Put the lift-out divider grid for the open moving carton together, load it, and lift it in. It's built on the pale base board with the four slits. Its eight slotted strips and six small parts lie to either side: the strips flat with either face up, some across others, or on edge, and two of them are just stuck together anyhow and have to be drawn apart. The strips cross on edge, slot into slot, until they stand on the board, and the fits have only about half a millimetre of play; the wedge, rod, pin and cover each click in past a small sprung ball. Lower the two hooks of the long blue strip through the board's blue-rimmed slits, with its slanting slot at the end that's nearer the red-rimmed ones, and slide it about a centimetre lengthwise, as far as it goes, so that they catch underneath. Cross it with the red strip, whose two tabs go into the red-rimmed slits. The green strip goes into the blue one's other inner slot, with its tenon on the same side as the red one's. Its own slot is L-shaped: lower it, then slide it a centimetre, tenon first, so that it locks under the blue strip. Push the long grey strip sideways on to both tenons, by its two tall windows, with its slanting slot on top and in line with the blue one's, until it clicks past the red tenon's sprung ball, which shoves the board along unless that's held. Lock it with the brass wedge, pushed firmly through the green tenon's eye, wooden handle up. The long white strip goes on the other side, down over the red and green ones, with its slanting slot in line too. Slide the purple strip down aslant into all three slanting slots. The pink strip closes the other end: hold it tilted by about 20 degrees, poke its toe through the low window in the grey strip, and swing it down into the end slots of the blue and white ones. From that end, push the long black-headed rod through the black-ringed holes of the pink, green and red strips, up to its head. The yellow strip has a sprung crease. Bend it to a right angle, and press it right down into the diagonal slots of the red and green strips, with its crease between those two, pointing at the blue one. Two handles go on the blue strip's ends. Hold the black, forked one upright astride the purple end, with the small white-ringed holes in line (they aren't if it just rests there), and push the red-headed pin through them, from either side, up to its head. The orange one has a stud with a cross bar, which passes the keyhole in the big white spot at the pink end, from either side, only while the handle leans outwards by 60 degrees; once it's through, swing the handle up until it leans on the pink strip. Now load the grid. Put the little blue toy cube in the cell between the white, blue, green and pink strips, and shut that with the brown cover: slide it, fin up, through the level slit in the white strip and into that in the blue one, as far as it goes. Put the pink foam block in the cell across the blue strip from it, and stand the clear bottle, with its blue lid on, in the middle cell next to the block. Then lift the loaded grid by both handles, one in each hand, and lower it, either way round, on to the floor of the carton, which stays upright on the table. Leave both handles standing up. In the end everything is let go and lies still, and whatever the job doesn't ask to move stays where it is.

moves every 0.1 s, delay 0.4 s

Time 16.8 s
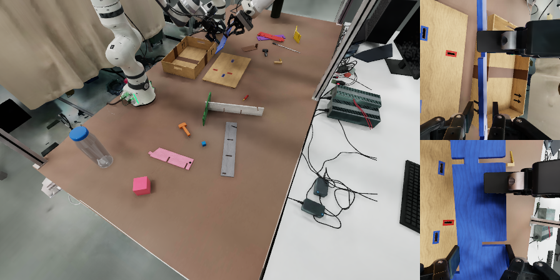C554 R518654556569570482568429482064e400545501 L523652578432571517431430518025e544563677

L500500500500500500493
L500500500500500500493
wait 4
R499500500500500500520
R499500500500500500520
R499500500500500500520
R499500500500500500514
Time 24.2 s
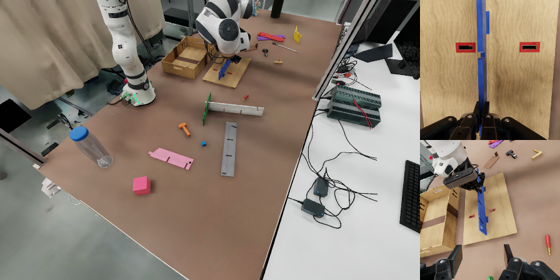C554 R518639484507570571582536456060e412547482 L530697576500600500408500540007e530561673

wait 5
L500502501
L500503501
L500503501
L500504500
L500503500
L500503499499501500493
L500502500
hold
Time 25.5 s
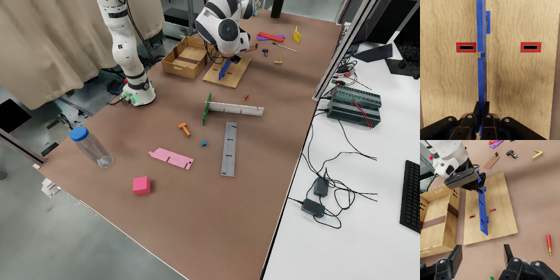C554 R518639484507570571582536456060e412547482 L530697576500600500408500540007e530561672

L500502500
hold
hold
L500502501
L500503501
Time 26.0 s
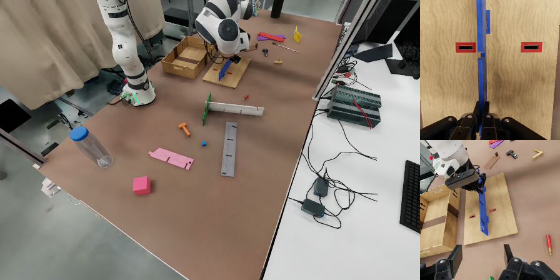C554 R518639484507570571582536456060e412547482 L530698576500600500408500540007e531562672

L500505501
L500504501
L500503501
hold
hold
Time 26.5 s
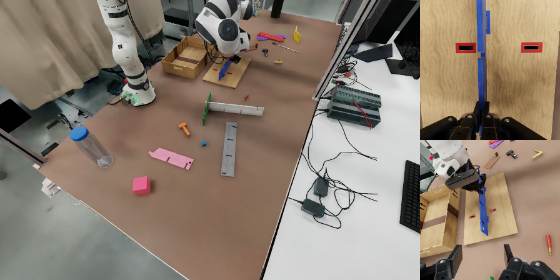C554 R518639484507570571582536456060e412547482 L530698575500600500408500540007e531562672

hold
hold
L500501501
L500502501
L500503500
L500504500
L500504500
L500504500
L500503500
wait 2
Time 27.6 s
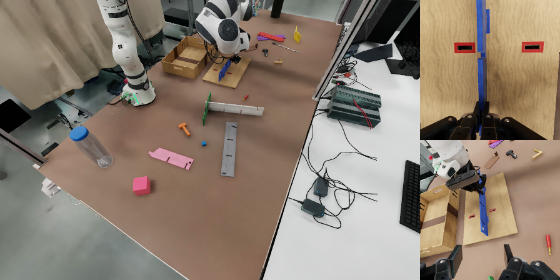C554 R518640484507570571582536456060e412547482 L530700575500600499409500541007e531562671

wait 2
L499501498
L498500496
L497500494
L496500492
L495500490
L495500489
L496500491
L498500493
L499500495
